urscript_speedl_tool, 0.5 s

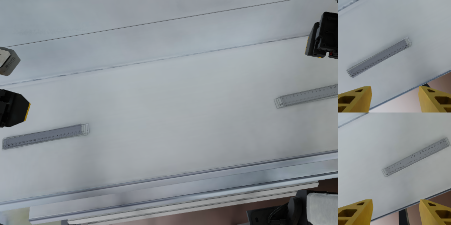R 269 479 316, 9 95 30, 96 0 -27, 46. L -343 481 226, 12 95 27, 95 -3 -32, 46. Camera 717, -7 92 39, 100 8 0

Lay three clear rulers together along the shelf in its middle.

speedl(in_tool([0.002, 0.034, 0.121, -0.16, -0.22, 0.64]), a=5) # right
rq_move(131) # right
speedl(in_tool([-0.037, -0.037, 0.104, -0.16, -0.21, 0.63]), a=5) # left
rq_move(130) # left
